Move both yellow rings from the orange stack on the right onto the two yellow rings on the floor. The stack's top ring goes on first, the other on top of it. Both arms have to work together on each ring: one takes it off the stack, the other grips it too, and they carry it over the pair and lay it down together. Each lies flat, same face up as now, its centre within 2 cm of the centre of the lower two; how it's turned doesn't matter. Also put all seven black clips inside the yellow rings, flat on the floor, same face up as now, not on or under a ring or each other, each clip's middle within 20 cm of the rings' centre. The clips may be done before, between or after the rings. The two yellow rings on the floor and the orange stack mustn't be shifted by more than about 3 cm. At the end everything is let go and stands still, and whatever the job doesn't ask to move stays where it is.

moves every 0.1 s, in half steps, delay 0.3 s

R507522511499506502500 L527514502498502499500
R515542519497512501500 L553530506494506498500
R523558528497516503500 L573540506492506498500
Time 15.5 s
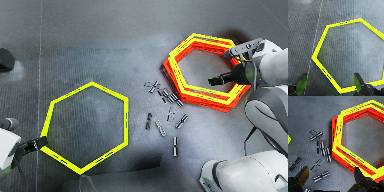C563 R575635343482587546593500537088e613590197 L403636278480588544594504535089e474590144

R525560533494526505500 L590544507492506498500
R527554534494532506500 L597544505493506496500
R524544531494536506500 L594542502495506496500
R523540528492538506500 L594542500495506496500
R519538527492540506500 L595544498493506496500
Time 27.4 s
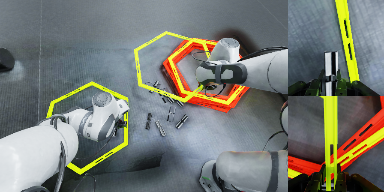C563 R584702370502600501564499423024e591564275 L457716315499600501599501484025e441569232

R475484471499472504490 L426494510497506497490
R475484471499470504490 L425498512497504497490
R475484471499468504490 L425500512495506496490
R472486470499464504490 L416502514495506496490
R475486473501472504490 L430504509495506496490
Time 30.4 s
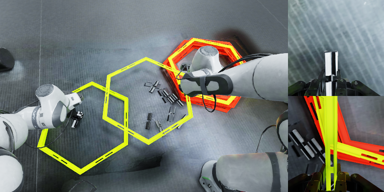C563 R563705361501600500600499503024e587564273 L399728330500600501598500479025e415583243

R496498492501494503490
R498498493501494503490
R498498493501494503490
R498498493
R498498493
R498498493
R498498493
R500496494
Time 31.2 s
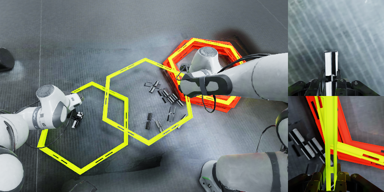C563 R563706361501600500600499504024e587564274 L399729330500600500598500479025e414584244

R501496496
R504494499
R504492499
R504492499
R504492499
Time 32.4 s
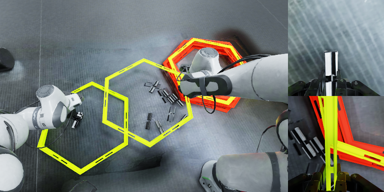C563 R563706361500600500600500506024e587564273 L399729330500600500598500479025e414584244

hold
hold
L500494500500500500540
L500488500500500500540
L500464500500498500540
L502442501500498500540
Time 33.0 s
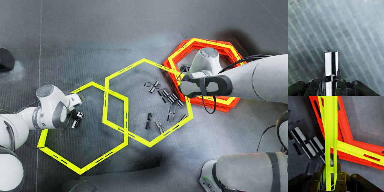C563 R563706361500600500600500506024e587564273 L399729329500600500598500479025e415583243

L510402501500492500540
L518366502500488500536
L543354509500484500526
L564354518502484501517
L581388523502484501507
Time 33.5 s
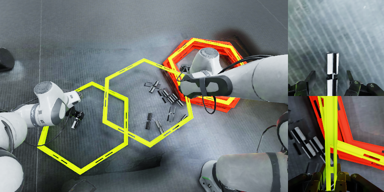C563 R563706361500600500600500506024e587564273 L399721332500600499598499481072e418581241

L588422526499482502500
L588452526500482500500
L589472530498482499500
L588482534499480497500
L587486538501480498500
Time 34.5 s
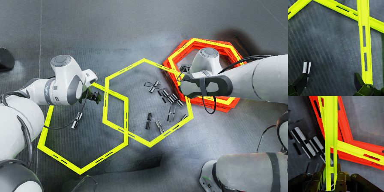C563 R563706361500600500600500506024e587564273 L429698345499600500600501496088e431574239

L553528540499486502500
L540528533499488502500
L520520523499490502500
L509522518501492503500
L500522513501492503500
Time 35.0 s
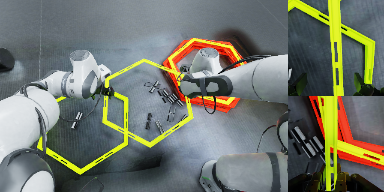C563 R563706360500600500600500506024e587564273 L443700351501600500600499501088e433577245

L498524512501494503500
L500524513501494503500
L500522513503494503500
L500522513503496503500
L500522513504496501500
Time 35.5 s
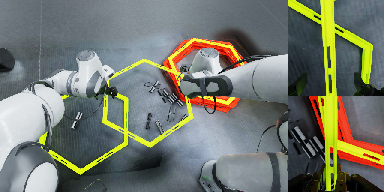C563 R563706360500600500600500506024e587564273 L445704352501600498600499503088e432580249

L498520514506496502500
L498516514506494502500
L498510514506494502500
L498506514506494502500
L500502515506496502500
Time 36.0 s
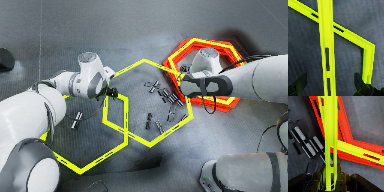C563 R563706360500600500600500506024e587564273 L445707352501600497600499503088e432581250

L500502515506496502500
L498504512506496502500
L498504512506496502500
L498504512506496502500
L498504512506496502500
L498504512506496502500
L500504508504496501500
L501504504
hold
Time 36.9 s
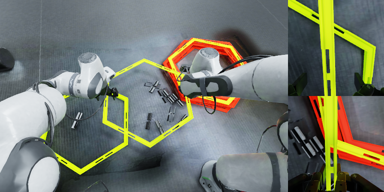C563 R563706360500600500600500506024e587564273 L445708353501600499600499504088e432582251

hold
hold
hold
L496488499502500501460
R500498500 L496478499500500500460
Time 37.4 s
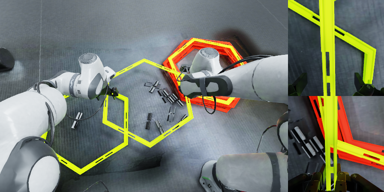C563 R563706360500600500600500506024e587564273 L445708354500600500600500505088e432582251

L494478498500500500460
L495480496499500502460
R500500500 L496484492499500502460
L497486489497500501460
L497488489497500501460
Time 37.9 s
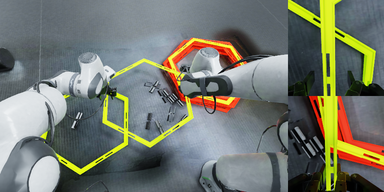C563 R563706361500600500600500506024e587564273 L445707355500600501600500505056e432582251

L497488489497500501465
R479504493 L481488481497500501475
R460504487 L462490475497500501476
R431508478 L435494467498500499476
R411510470 L415496458498500499476
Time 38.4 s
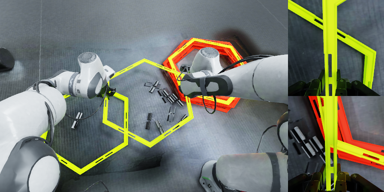C563 R563706360500600500600500506024e587564272 L444707355500600501600500505025e431582251

R403512468 L406496454
R399516466 L404496453
R403518469 L406494452
R404520472 L406494452
R430520482 L433492460
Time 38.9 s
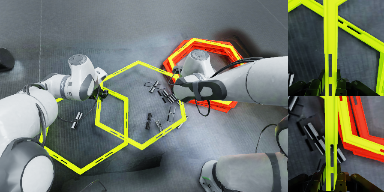C563 R549705356500600500600500506023e585564272 L431709351499600499600501506025e428581249

R430522484 L433492460
R426522483 L430492461
R416524482 L419494458
R431522487 L434492463
R427524485 L430492461
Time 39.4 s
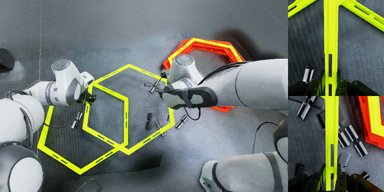C563 R535706350499600499600501506023e582565273 L416710346499600499600501506025e424580246

R423524484 L428494461
R414526481 L416494459
R431524487 L434492464
R427524485 L432492464
R425526485 L428494463
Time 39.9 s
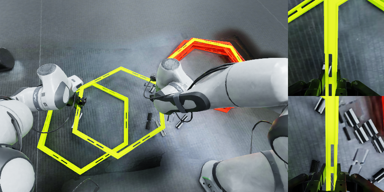C563 R521707345499600499600501506023e580566276 L402712341499600499600501506025e421580243

R414526481 L418496460
R431524485 L435496465
R428526484 L432498464
R426526483 L431500466
R416526480 L421502465
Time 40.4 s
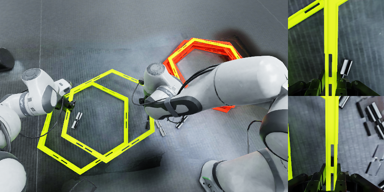C563 R506709341499600500600501507023e577568281 L388712336498600499600502506025e417580241

R435524486 L438500472
R431526487 L435504473501504496490
R426528487 L432508477502504494490
R417530484501504496490 L422512475502504494490
R434530490501504496490 L439510481502504494490
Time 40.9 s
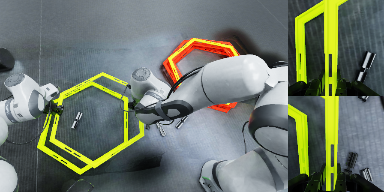C563 R493710336498600499600502508023e572571285 L375713330498600499600502507025e414581239

R436542490501504496490 L441522481502504494490
R443548495503504497490 L446528485502504494490
R445554495503504497490 L449532488502504494490
R449554496503504497490 L453532489502504494490
R464546501503504497490 L466524494502504494490
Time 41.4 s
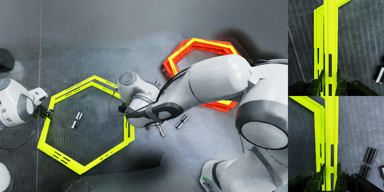C563 R481712332498600499600502508023e567575290 L362715326497600499600503507025e410583238

R475548505503504497490 L480524498502504494490
R485548508503504497490 L489522501504504495490
R489550507503504497490 L493522502503506497490
R490550505503504497490 L493522502503506497490
R488550505503504497490 L492518500501506496490
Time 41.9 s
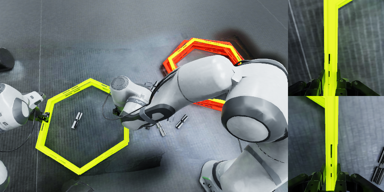C563 R475716330498600499600502508023e562578293 L356721324499600499600502507025e406586240

R491550503505504497490 L494516500501506498490
R491550503504504499490 L494516500
R492550504504504499490 L496516501
R494544505 L497510501
R494538506 L497504501
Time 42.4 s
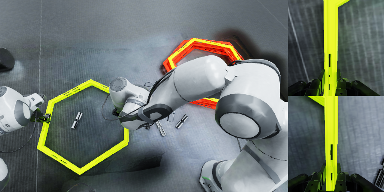C563 R474720330499600498600501507023e560580295 L356725324499600500600501507025e404588241

R494534506
R494532505
R494532505
R496532505
R496532505
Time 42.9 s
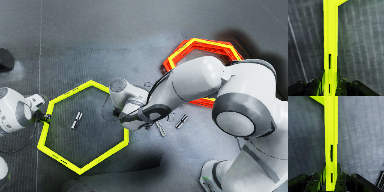C563 R474721330499600498600501507023e560582296 L355726324499600500600501507025e403589241

R498530506
R498530506
R499528504 L501500496
R499524504 L502498494
R499522504 L501498496
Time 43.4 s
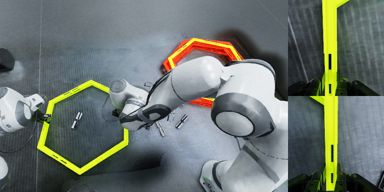C563 R474722330499600499600501506023e559582296 L355726325499600500600501505025e403589241

R499520504 L503498497
R499514502 L503498497
R501508503 L503498497
L503498497
L503498497
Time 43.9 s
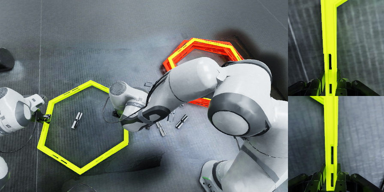C563 R473725331500600500600500506023e558583297 L355726324499600500600501504025e403590241

L503498497
L503498497
L503498497
L503498497
L503498497
L503498497
L503498497
L503498497
R499492502500502500540 L503490499501498498540
R500486500500502500540 L503482499501498498540
R502460501500500500540 L515456498501498498540
R503436497500498500540 L527432502502500501540
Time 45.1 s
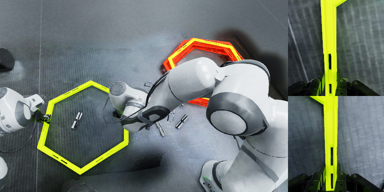C563 R473726331500600500600500506024e558583297 L355726324500600500600500504025e403589241

R526420498498498499540 L555432505501504503540
R550410495497500497535 L579442502501506503536
R569410494497500497526 L597458497501508503527
R567430486495496496516 L580476494501504504517
R581448483494496498507 L580488494501504504508
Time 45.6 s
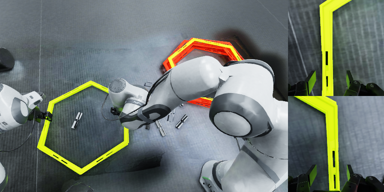C563 R473719335499600502600501501072e560581295 L360718325502600500600498504071e406585239

R591462483494498498500 L581494496501506504500
R603468486494502498500 L592498500503508505500
R586474485 L574496504505506506500
R587476490496500499500 L576496505506506506500
R587480490497500501500 L578494506506506506500
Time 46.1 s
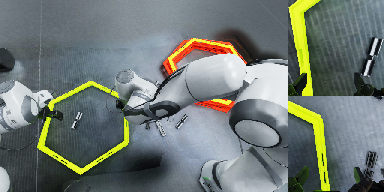C563 R485710338500600502600500496089e567574289 L376715324503600497600497498089e413580237

R597482493497502501500 L589494505506508506500
R580484492 L572494506507506504500
R583484495499502502500 L575494507507506504500
R585484495499502504500 L577494507509506505500
R595486498499504504500 L587494509509506505500
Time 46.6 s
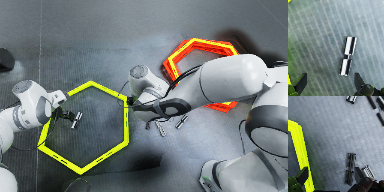C563 R499708341501600501599499489089e573570283 L391716324502600497600497491089e419577236

R581486496 L573494508506504506500
R583486497499500502500 L577492509506506506500
R583486497499502502500 L581492511507506504500
R590486499499504504500 L589492511509508505500
R576488497 L570494510509506505500
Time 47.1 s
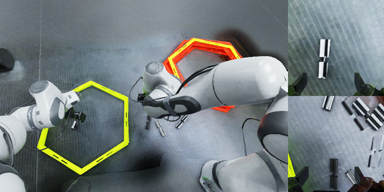C563 R513707344501600500598499482089e577567278 L406716324502600496599497486089e424575236

R580488498501500504500 L575494509509506505500
R583488497501502503500 L579492510509506505500
R590488499501504503500 L589492511509508505500
R573488496 L572492510509506505500
R576488497501500504500 L576492511509506505500
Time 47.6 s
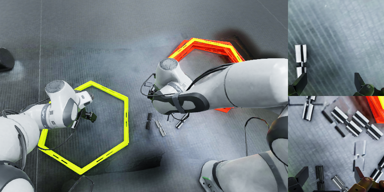C563 R526706347501600500597499475089e580565274 L420716324502600496598497479089e428573236

R578488497501502504500 L578492512509508505500
R588490500499504504500 L588494513509508505500
R572492497 L572494512510506503500
R574492498501500504500 L574494513509508505500
R575492496501502504500 L576494513509508505500
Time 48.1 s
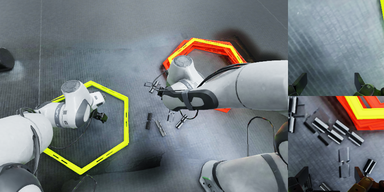C563 R540705351501600500595499468089e583564271 L436716324502600496596497473089e433572237

R584492499501504504500 L586494514509510505500
R568492496 L571494514509508505500
R572492497501500504500 L576496513509508505500
R572494497501502504500 L577496514509508505500
R582494500501504504500 L588498515509510505500
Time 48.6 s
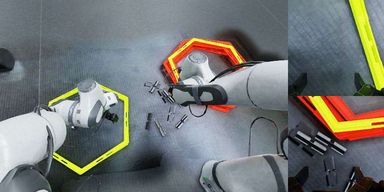C563 R555705354501600500592499461089e586563269 L451716324502600496595497467089e437572238

R566494498 L572498516510508503500
R568494498501500504500 L576500518510508503500
R569494501501502503500 L580500519508510502500
R579496502501502503500 L591502522508510502500
R565496499 L578502525508508502500
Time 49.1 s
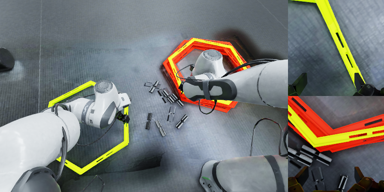C563 R568705357501600500589499455089e589563269 L465715324501600496592498462089e441572239

R569496501501500503500 L585504524508508500500
R572496504501500503500 L586506525506510500500
R582496507501502503500 L597508526506510500500
R565496506 L580508525504508501500
R568498509499500502500 L585508524504508501500
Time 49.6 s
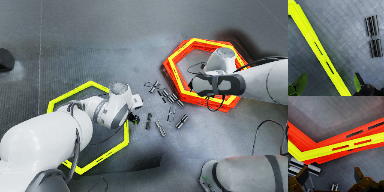C563 R582705360501600500586500448089e591563269 L479715323500600498590499456089e444573241

R569498513500500500500 L591508524504508501500
R579500516500500500500 L599508525504510499500
R565504514 L585508524504508499500
R569506515497498501500 L587508523504508499500
R570508516497500501500 L591508524506508502500
